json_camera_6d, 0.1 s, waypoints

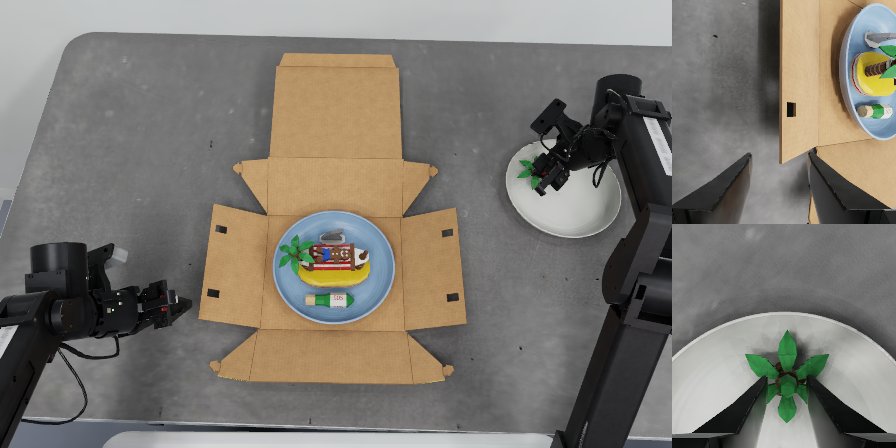R 360 -99 959, -23 14 96, 68 -68 27, 25. L -232 122 797, 55 5 83, 81 -25 -52, 35. Camera 848, 0 -45 -89
{"right": {"position": [0.360, -0.099, 0.959], "rotation": [-0.693, -0.719, -0.062, 0.682, -0.680, 0.268], "gripper": 0.025}, "left": {"position": [-0.232, 0.122, 0.797], "rotation": [-0.184, -0.966, 0.182, 0.813, -0.254, -0.524], "gripper": 0.035}}

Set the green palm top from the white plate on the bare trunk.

{"right": {"position": [0.360, -0.099, 0.959], "rotation": [-0.693, -0.718, -0.063, 0.682, -0.681, 0.267], "gripper": 0.021}, "left": {"position": [-0.232, 0.121, 0.797], "rotation": [-0.184, -0.967, 0.174, 0.817, -0.249, -0.520], "gripper": 0.036}}
